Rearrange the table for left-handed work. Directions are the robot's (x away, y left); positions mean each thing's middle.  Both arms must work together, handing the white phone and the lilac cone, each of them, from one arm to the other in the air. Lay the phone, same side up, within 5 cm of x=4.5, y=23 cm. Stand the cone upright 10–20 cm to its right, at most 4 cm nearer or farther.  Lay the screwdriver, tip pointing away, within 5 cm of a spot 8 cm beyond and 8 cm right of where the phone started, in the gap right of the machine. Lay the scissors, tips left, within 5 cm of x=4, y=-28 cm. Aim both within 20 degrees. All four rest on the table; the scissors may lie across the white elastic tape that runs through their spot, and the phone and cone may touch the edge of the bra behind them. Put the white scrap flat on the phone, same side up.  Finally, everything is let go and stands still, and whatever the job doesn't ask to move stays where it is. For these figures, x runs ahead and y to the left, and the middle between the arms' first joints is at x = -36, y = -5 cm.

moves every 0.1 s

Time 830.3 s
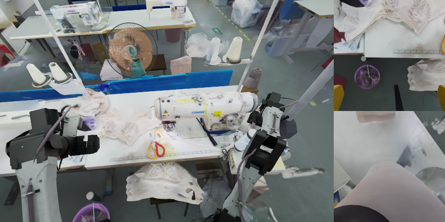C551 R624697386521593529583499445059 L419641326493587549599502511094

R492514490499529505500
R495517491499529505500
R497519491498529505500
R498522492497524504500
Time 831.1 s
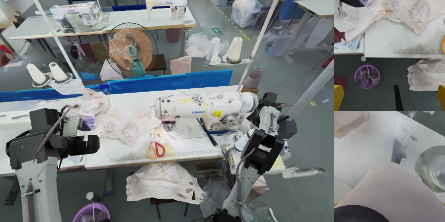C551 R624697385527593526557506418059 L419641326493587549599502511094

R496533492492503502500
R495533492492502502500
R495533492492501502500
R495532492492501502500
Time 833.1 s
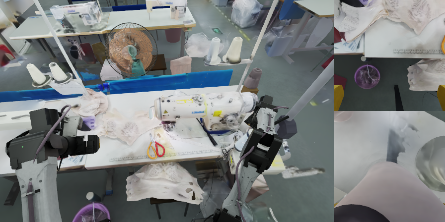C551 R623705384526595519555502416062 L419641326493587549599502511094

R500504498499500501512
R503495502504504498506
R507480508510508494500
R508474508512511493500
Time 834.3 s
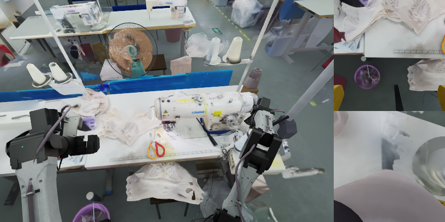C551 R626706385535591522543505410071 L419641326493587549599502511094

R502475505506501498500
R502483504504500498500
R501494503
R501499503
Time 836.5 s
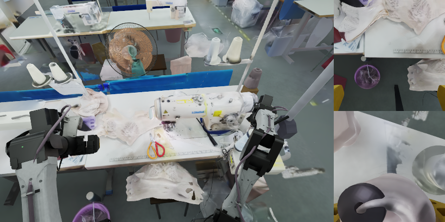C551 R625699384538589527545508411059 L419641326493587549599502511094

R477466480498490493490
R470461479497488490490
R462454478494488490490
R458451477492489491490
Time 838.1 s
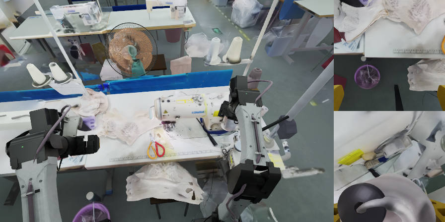C551 R570654367518590540593497463059 L419641326493587549599502511094

R434516482497456503490 L513515506505511496500
R434520481497455503490 L526531511510522492500
R435521481498455503490 L540543512513532488500
R435522480498455503490 L548544512515537485500
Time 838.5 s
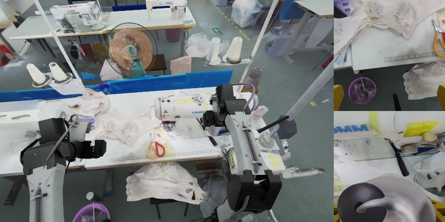C551 R550660363498591542600499507059 L425652330507581558600497493094

R435523480499454503490 L553542513516540484500
R436524479499454503490 L556541512516542483500
R437525479499454503490 L557539511517542483500
R437524478499455503490 L558537510518543482500
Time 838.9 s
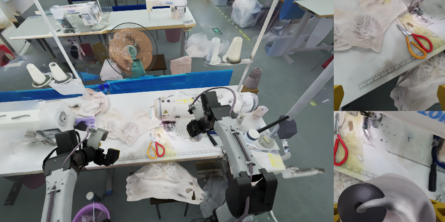C551 R531667359478591536587501550059 L437667337540568562589489456094

R437525479499455503490 L558538509517543481500
R438529479498455503490 L559538507517543481500
R438534480497455502490 L558536505518542480500
R439537479496454502490 L556534504518541479500
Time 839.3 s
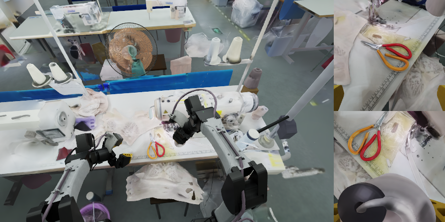C551 R512673355463590524556501583059 L452683343572550548562487423094

R439536479496454502490 L554532503518541478500
R440532480497454503490 L553529502519540477500
R442525483499457504490 L548522507523537475500
R446519484500460504490 L544513513527535474500
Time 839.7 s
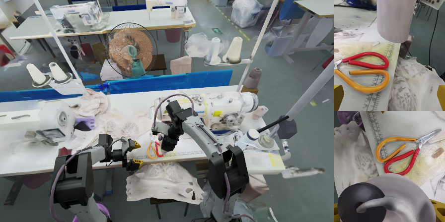C551 R494683351458591503515503599059 L468700343594531517524478405094

R465512487499473504490 L538499511525523479500
R481506490499484504490 L533490514530511485500
R493502493498492503490 L531479508516504489500
R495500494498495503490 L530482493493502491500
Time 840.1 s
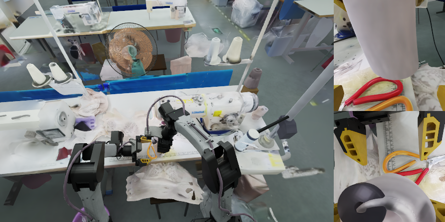C551 R488685350457590498498501600059 L479702350598517511508516402094

R496501494497497503490 L528484490483502493500
R496502494496498502490 L526488490480502494500
R497502494496498502490 L522490492484501496500
R498502497 L519492493485500497500
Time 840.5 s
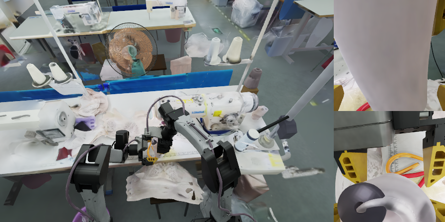C551 R487686349455589495496504600059 L487699350599513509508509401094

R498501499 L512495494487500499500
L506497495489500499500
L503497495494500499500
L502496496
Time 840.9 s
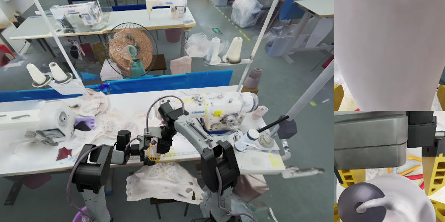C551 R487686348454589494495505600059 L489698349599513509509501400094

L502497495
L502497495
L503497496
L502496497
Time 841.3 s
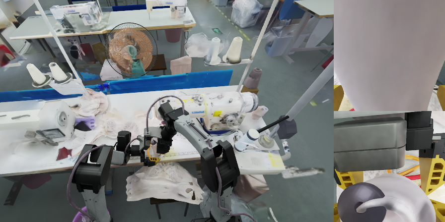C551 R487686348454589493495505600059 L489699349599513509509498400094

L501496499
L500496499
L500498499
hold
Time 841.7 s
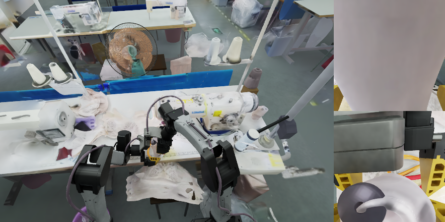C551 R487686349454589494495505600059 L489698349599513509509499400094

hold
hold
L500500499500501500460
L500500499500501500460
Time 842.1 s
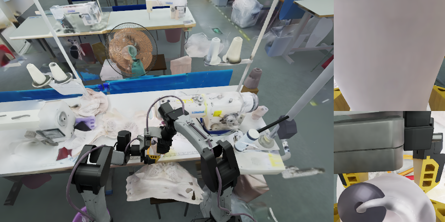C551 R487686349454589494495505600059 L489698348599513508509498400068

L500499500500501500468
L500499501501501500477
L500499501502501500477
L500499502502500500478
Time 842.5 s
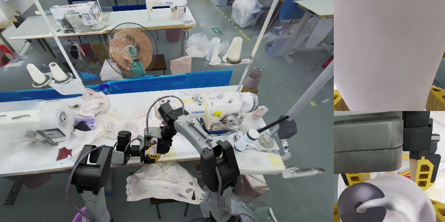C551 R487686348454589493495506600059 L489698348599513508508497400064

L500498502
L500499502
L500499502
L500499502
L500499502
L500499502
L500499502
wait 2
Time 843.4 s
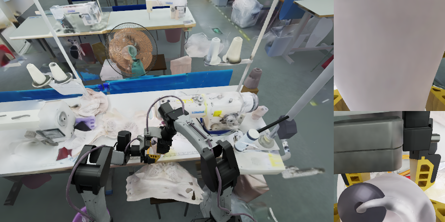C551 R487686348454589493495505600059 L489698348599513508509498400064

R501500500501501499520
R501500500500501499520
R514482502500502499515
R525463504500503500500 L500501499497500500490
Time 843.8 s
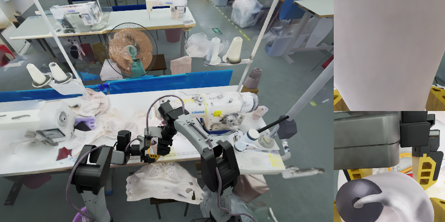C551 R489684348456590492495506600078 L489697349599513508508502400064

R543458510503509500500 L484504500496499500490
R556460516506516500500 L468506501497498499490
R567478515507523498500 L455506506502489499490
R569495515507528497500 L450505513508480499490
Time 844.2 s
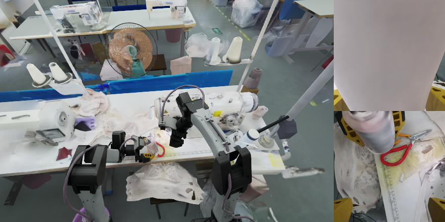C551 R507673355456590507513498599078 L480698351598512516515508401064

R570519511505532496500 L454513507497472499490
R569533509502534495500 L459523504482467496490
R568541505500535495500 L461529509475462493490
R566542504501536496500 L459533514474459492490
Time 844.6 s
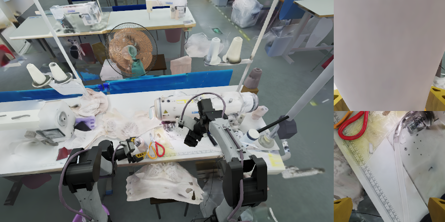C551 R529683362466589529545488588078 L468698354590508543542516410064

R566543502502537497500 L462534514476463492490
R565544501502537498500 L465533514481467493490
R564545499502537498500 L473532510485476495490
R564545497502536499500 L479532505487482495490
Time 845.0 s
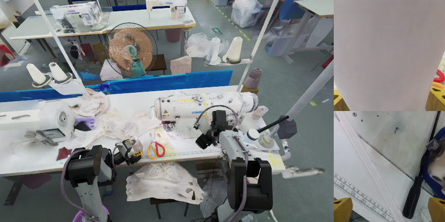C551 R550696367483586547573479565078 L460704357577509563563506422064

R557541494502532500500 L484528502490487497490
R551539491501529501500 L488526500490490497490
R530531488497520501500 L490520499492492498490
R514525486494512502500 L490515499493493498490
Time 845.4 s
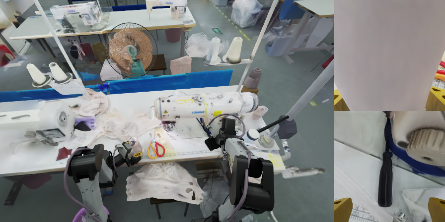C551 R564703368498583555586474543078 L459708358575510566566503425064

R504517489495506502500 L491512499493493498490
R502514490496505502500 L491511499494493498490
R502514490496504502500 L491511499494494498490
R502514490496504502500 L492511499493494498490
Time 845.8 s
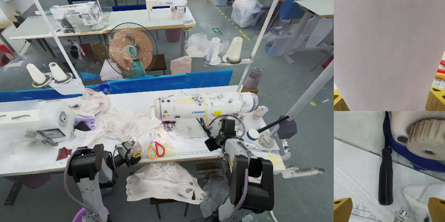C551 R564705367498584554588475541078 L458709358574511567567502426064

R501512492496503502500 L493510498494495498490
R501507495498502501500 L496507498495496499490
R501503497 L498505498497498499490
L499502499
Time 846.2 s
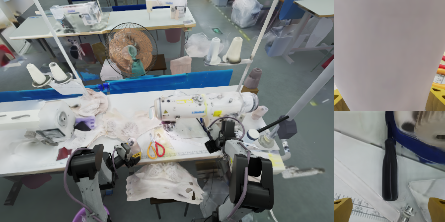C551 R565708365499586552589477540078 L457711358571513569570498429064

hold
hold
hold
hold
R498505504500500500460 L501500500500500500527
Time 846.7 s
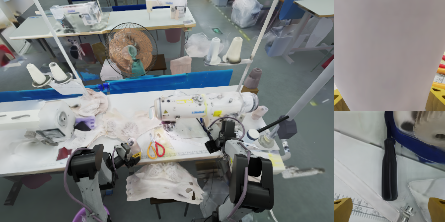C551 R565707365499585552589477540067 L457711358571513569570497429067

R498511508500500500460 L501500500500500500527
R496517509499500500479 L495497493500501500519
R495519509 L489494487
R496515510 L481487480
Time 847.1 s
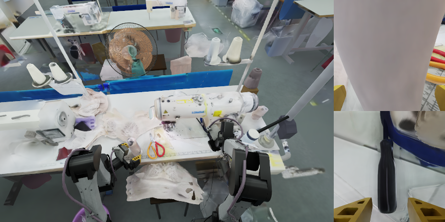C551 R566713368500585552589477538036 L453712355569515571572494431089

R496513510 L478479476503503501500
R495509510 L479468475505504502500
R494506511 L481462474506505502500
R494502510 L488455478507506502500
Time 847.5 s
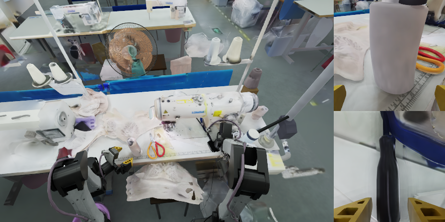C551 R566717369500586551590478538036 L444705348567516572574491433089

R494499509 L493453482507507503500
R495498508 L500465489507507503500
R495498508 L503477493509506503500
R495498508 L504491495505505502500
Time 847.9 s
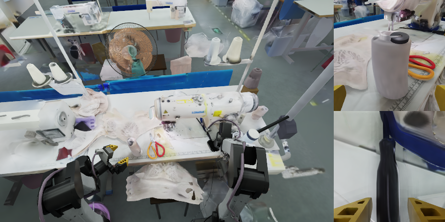C551 R565717370500586551590477538035 L442696345569514571572495431089

R495498506 L504495496503504501500
R497498504 L503495497502503501500
R499498502 L503495497502503501500
R500498502 L503495498502503501500
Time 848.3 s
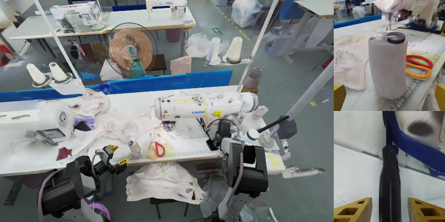C551 R565717371499586551589477539035 L443696344570514570571496429089

R500498501 L502495499502502501500
R500498501 L501497500
L500498501
hold
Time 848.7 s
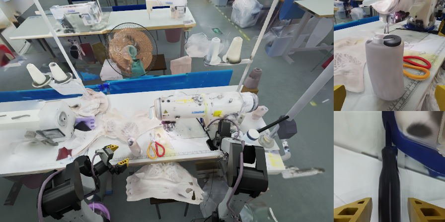C551 R565717371499586552589477539035 L443695344571513569570497428089

hold
L499499501
hold
L499499501
L499499501
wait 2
L499499501
R500499500501500500472
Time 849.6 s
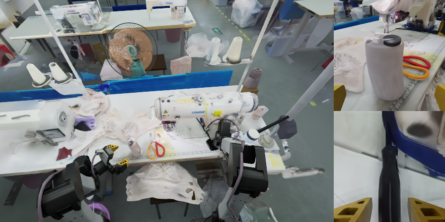C551 R565717371499586552589477539028 L443695344571513569570497428089

R500499500501500500472
R500499500500500500487
R500499500500500500487
R494496496500500500487
R487494493
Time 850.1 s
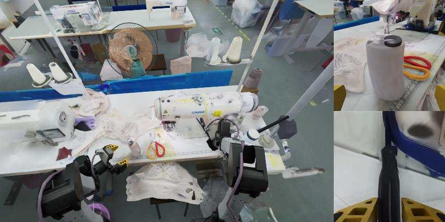C551 R564717371499586551589477539021 L443695344571513569570497428089

R481490489500501501490
R480488486500502502490
R481487484500505504490
R481487484499507505490
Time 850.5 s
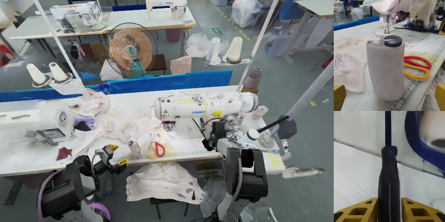C551 R556713368498586551590480539021 L443695344571513569570497428089

R468489481498509507490
R457490479498512509490
R446494479497514511490
R443497480497517513490
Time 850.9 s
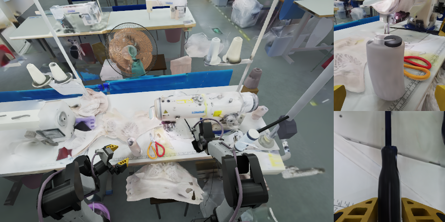C551 R539710363493587548593489534021 L443695344571513569570497428090

R452503483497518512490
R461505485497517510490
R476511489498514507490
R484517491498511504490
